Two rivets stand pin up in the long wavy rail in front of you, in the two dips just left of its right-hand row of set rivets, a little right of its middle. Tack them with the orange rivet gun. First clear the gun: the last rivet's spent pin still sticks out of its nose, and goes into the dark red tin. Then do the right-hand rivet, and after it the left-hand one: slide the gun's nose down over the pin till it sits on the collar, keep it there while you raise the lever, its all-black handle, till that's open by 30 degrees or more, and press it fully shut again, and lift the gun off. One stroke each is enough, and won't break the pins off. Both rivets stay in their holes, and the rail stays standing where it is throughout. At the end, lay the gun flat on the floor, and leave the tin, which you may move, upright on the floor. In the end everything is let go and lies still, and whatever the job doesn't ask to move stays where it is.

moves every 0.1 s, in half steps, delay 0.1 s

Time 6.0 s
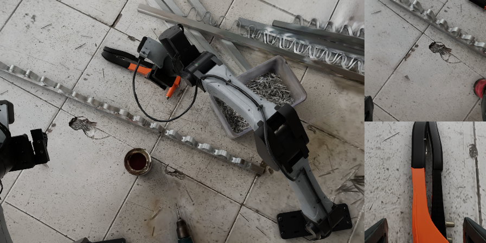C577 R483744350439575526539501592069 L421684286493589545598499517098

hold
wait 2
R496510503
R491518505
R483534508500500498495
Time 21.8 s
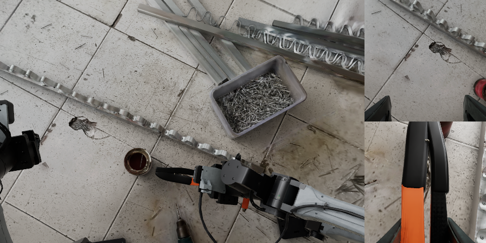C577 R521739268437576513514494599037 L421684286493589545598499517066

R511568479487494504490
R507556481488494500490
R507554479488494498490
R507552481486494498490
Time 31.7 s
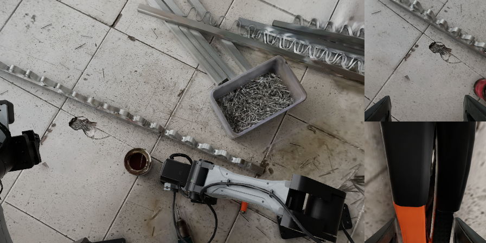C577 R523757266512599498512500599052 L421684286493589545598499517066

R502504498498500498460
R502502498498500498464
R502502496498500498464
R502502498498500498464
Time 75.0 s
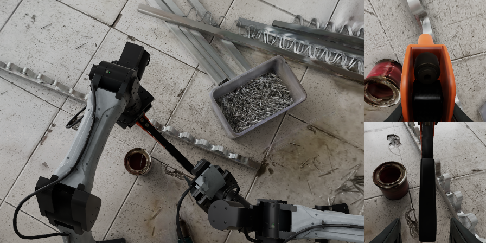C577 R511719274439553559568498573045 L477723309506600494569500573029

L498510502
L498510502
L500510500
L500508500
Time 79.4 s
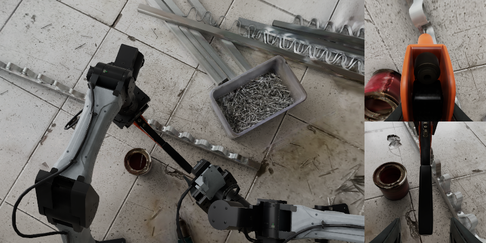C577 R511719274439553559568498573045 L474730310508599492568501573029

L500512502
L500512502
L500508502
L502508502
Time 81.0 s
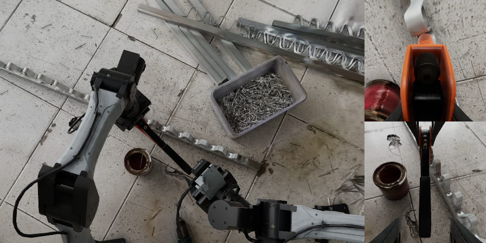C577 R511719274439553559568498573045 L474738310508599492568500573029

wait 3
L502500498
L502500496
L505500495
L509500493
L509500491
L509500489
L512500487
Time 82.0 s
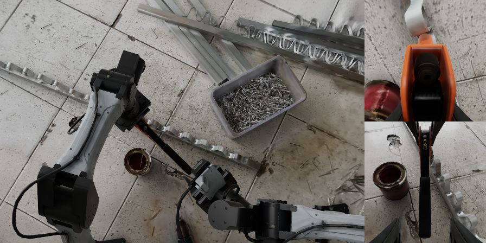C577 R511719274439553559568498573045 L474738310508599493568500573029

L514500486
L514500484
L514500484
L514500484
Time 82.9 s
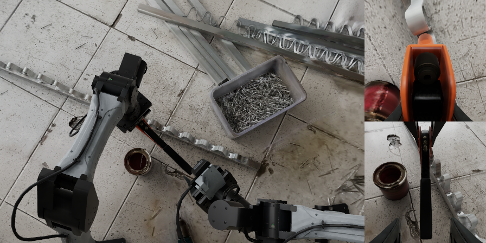C577 R511719274439553559568498573045 L474738309506600495567499574029

L512498485494502497490
L512498485495502495490
L512498485495502495490
L510498487495502495490
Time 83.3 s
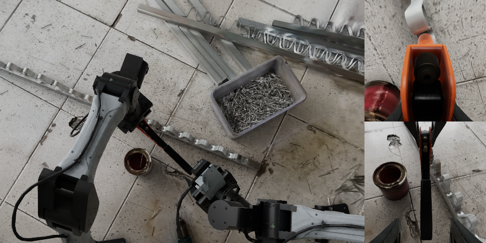C577 R511719274439553559568498573045 L475738309506600495567500574029

L510498487495502495490
L507498489495500495490
L505498493495500495490
L501498494
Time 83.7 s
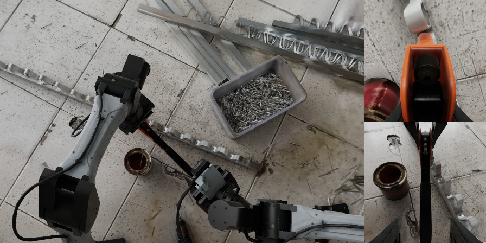C577 R511719274439553559568498573045 L476738308507600494568500573029

hold
L496498501
L493498505
L491500505
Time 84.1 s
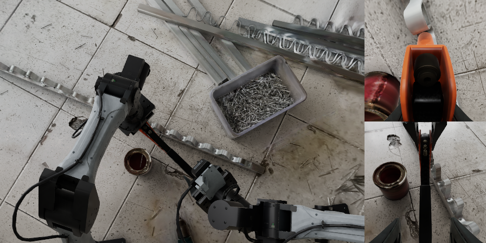C577 R511719274439553559568498573045 L477738307509599492568500573029

L491500505
R496516503498500498500 L493500505
R491534507 L493500505
R484558512496502498500 L493500505
R482566516 L493500505
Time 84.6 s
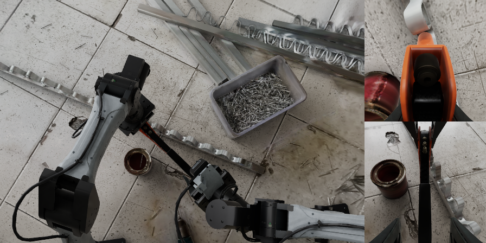C577 R510723275441555559569497572045 L477738307509599492568500573029

R484560512 L493500505
R482544512 L493500505
R478528511499498508500 L493500505
R478524511499496506500 L493500505
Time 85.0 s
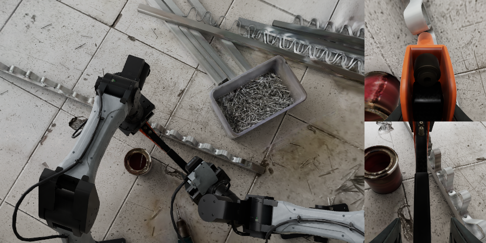C577 R509732277443557559570497571045 L477738307509599492568500573029

R483524508 L495500505
R489520505 L495498505
R492518503 L495500505
R494520503 L497500506
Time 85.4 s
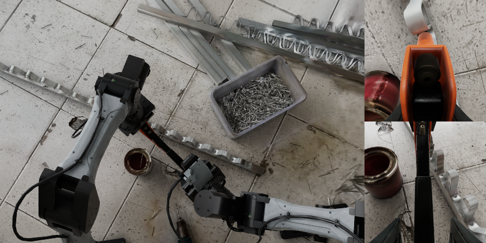C577 R506734278442556559570497571045 L477738307509599491568500573029

R493522505 L497500506
R495524505 L497500506
R496522503 L497500506
R498516500 L499500506
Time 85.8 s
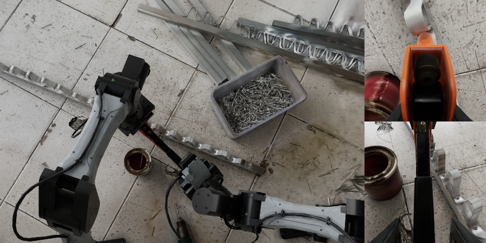C577 R505737279442556559570498571045 L477738307509599491568500573029

R500512498 L499500506
R502508498 L499500506
R502510498 L499500504
R504510499 L501500504
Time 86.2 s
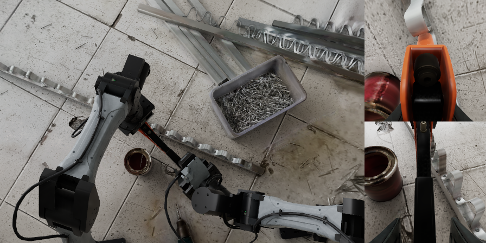C577 R505737280441555559570498572045 L477738307508599491568501573029

R504510499 L501500504
R504510499 L501500504
R500504498 L501500504
L501500504
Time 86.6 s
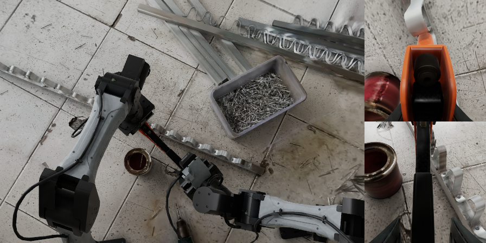C577 R505738279441556558569498572045 L477738307508599491568501573029

L501500504
R500502500500500500495
R502502500500502500495
R502502500500502500494
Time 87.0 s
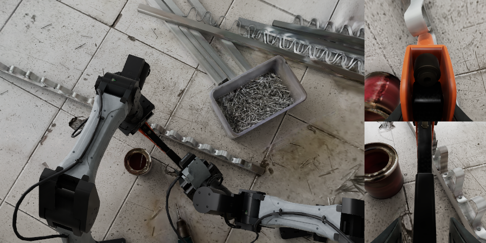C577 R505738279440556558569498573041 L477738307508599491568501573029

R502500500500502500494
R502500500500502500494
R500500500500502500494
R502500500500502500494
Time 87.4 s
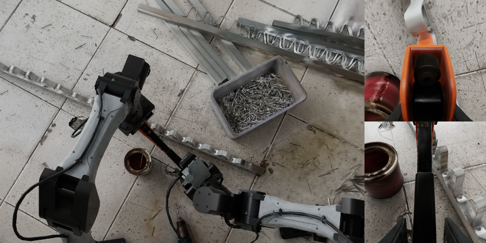C577 R505738279441556558569498573033 L477738307508599491568501573029

R500500500500500500494
R500498500500500500494
R500500500500500500494
R500500500500500500494
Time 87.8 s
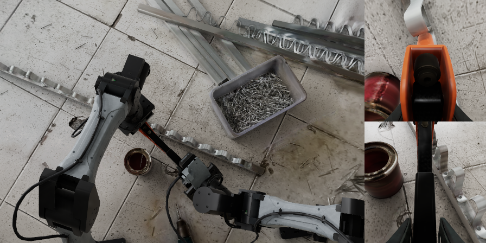C577 R505738279441556558569498573024 L477738307508599491568501573029

R500500500500500500494
R500498500500500500494
R500500500500500500494
R500500500500500500495
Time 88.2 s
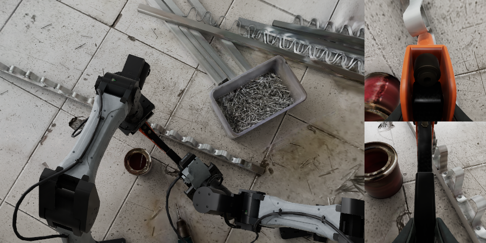C577 R505738279441556558569498572019 L477738307508599492568500573029

R500500500500500500495
R500500500500500500507
hold
hold
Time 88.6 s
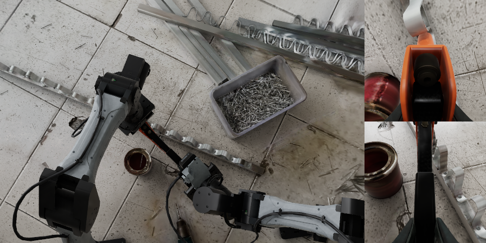C577 R505738279441556558569498572019 L477738307508599492568500573029

hold
R500492500497500496500
R500482500493500491500
R500466500484500484500
R498448500477500479500
R496432501471498474500
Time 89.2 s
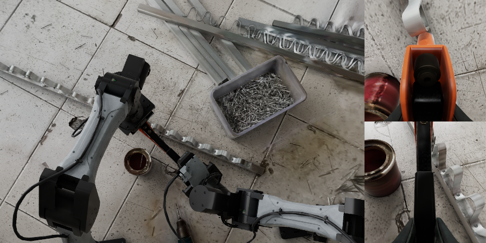C577 R505736280446563556570496571019 L477738308508599492568500573029

R494424501467498472500
R492420503465498471500 L501500494
R489424507464498469500 L501500494
R485430508466498469500 L501500494
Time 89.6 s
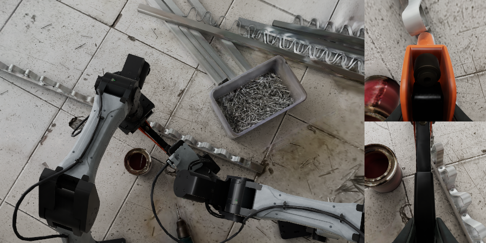C577 R504725281459580544570496572019 L476738308508599493568500573029

R483436510465498471500 L503500492
R485446508469498476500 L503500492
R487454508473498478500 L505500491
R489466505478498485500 L505500493
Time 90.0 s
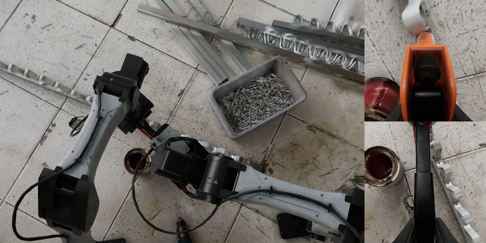C577 R501715284473591532570496572019 L476738309508600494569499573029

R492476503481498490500 L503500492
R494486499489498494500 L503500492
R497492496492498499500 L503500492
R497496496494498501500 L503500492
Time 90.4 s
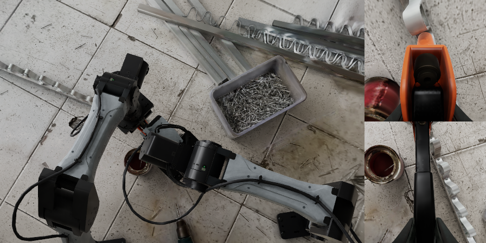C577 R500712285478594527569496572019 L476738308508599493568499573029

R497498496494498501500 L503500494
R495496495 L503500494
R495496495 L501500494
R494496497 L501500494
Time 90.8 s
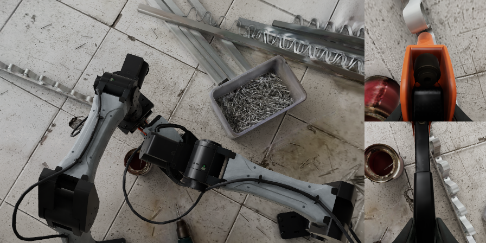C577 R500712285478594526569496572019 L476738308508599493568500573029

R494498497 L501500496
R494498497
R494498497
R494498497
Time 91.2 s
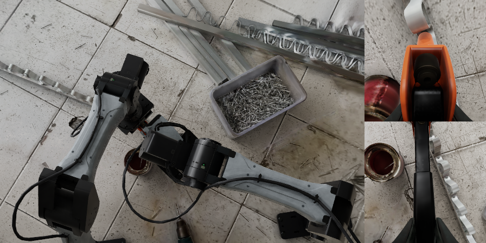C577 R500712285478594525569497572019 L476738308508599493568500574029

R494498497
R494498497
R494498497
R494498497
R496500499
hold
hold
R496500499
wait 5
R500506498505500507500
R505514495509500509500
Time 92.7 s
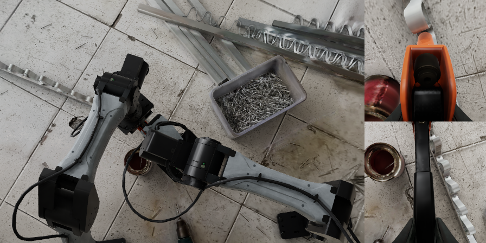C577 R500712285478595524569498572019 L476738308508599493568500573029

R509528491518500518500
R511532489525502523500
R511538489534502531500
R511536491538502535500
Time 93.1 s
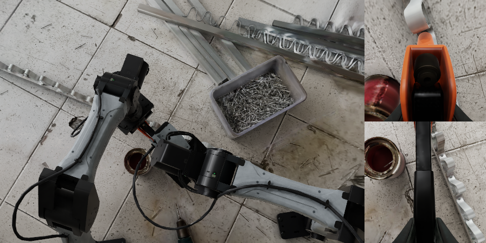C577 R503721282469590530569500572019 L476738308508599492568500574029

R511536495540504535500
R506534499542504538500 L499500504
R504530502540504535500 L497502508
R501526504538504533500 L495502507
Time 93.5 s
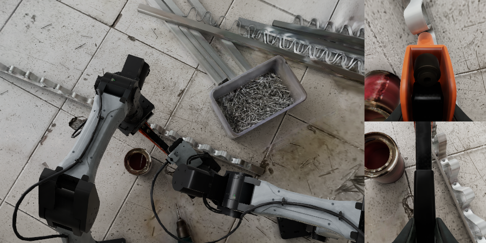C577 R506732279454578543569500573019 L477738306509599490568501574029

R499516508535504529500 L495502509
R499510508533504526500 L495502509
R499502508529502522500 L495502509
R501498508526504519500 L495502509
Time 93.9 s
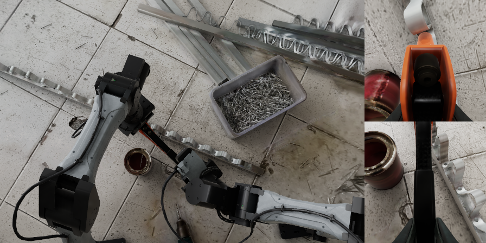C577 R505738279444565552569501572019 L477738306509599491568501574029

R501498508523504513500 L495500509
R503502508519504509500 L497500508
R503502508516504504500 L499500506
R505500507514502500500 L501500504
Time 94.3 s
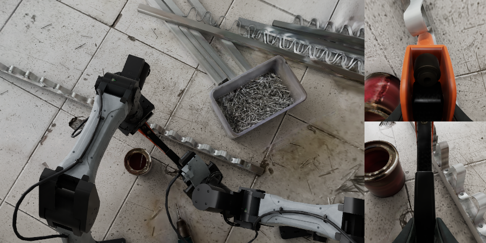C577 R505739279440558556569502572019 L476738307507599492568501573029

R507498505510502497500
R507498505510502497500
R507498505508502497527
R507498505508502497527
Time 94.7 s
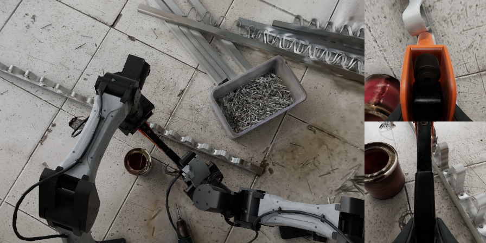C577 R504738279439556556568502573030 L476738307508599492568501573029

R511502506507504495515
R517510506505506491500
R518512504503506490500
R516512504501504492500
